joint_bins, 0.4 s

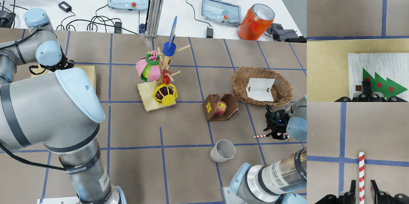R joints 47 -90 139 -139 -89 -137, 353 -516 51, 0 0 -100, 100 7 0, 25. L joints -70 -114 -94 -63 86 200, 626 441 116, 0 -9 -100, -2 100 -9, 0. Camera 1 199 954, 49 -16 -86, -8 -99 14

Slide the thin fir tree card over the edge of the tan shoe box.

128 128 128 128 128 128 75 129 128 128 128 128 129 0
